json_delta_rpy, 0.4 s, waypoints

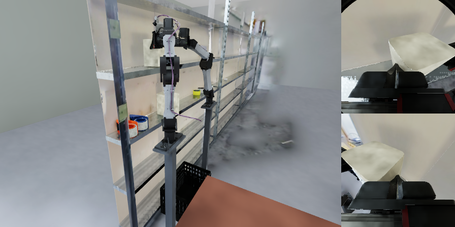R 285 12 523, 80 60 2, 59 -80 6, 0. L 267 153 526, 94 -33 -8, -33 -94 -1, 0. Camera -417 1185 522, 43 -83 -35, -89 -46 0

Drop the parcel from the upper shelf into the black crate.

{"right": {"position": {"x": -87.5, "y": 29.2, "z": 17.9}, "rotation": {"roll": 0.4, "pitch": -2.5, "yaw": 6.5}}, "left": {"position": {"x": -69.9, "y": -52.7, "z": 17.8}, "rotation": {"roll": -1.2, "pitch": -1.1, "yaw": -10.8}}}
